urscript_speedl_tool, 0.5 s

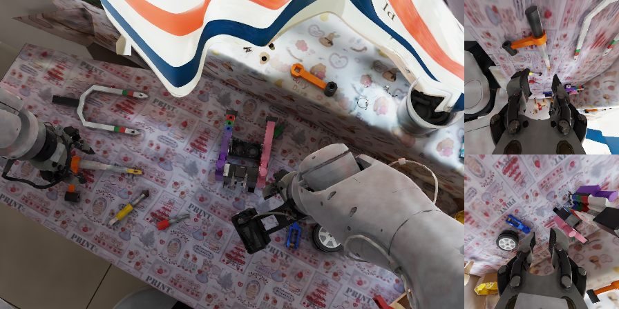R 88 933 132, -24 97 4, -46 -15 87, 27. L -283 942 204, 31 95 -7, 39 -6 92, 41. Camera 1030, 0 97 23, 100 0 0

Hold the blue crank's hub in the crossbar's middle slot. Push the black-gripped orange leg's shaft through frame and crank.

speedl(in_tool([0.001, -0.006, 0.004, 0.12, -0.12, -0.30]), a=5) # right
rq_move(188) # right
speedl(in_tool([0.114, -0.015, 0.000, -0.08, -0.18, -0.29]), a=5) # left
rq_move(167) # left
